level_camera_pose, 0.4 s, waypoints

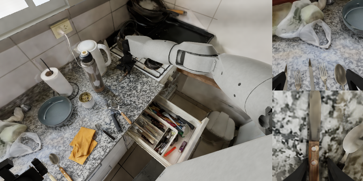R -68 732 631, -12 98 -18, -86 -1 50, 30. L -429 588 20, -61 60 52, 72 14 68, 89. Base. Head -43 58. Camera 745, 0 84 54, 100 0 0
R483683408488598482414499550030 L393647255439560552572514568089 B500500500 E500500

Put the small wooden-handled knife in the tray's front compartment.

R483684408489598481413500550000
